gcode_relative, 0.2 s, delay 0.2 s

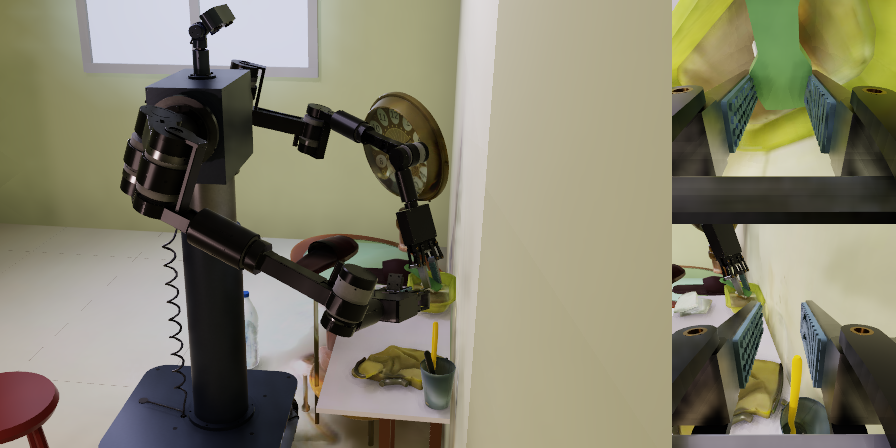R 541 -424 269, 36 90 -26, 93 -34 11, 26. L 587 65 79, 29 -27 -92, 67 74 -1, 33. Camera 525 -1775 909, -10 93 -34, 99 11 0

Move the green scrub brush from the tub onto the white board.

T1 G91 G1 X0.0 Y0.0 Z0.0 A0.0 B0.0 C0.0 S27.6
T2 G91 G1 X-12.1 Y-45.0 Z8.1 A-0.9 B-3.1 C-0.6 S0.0
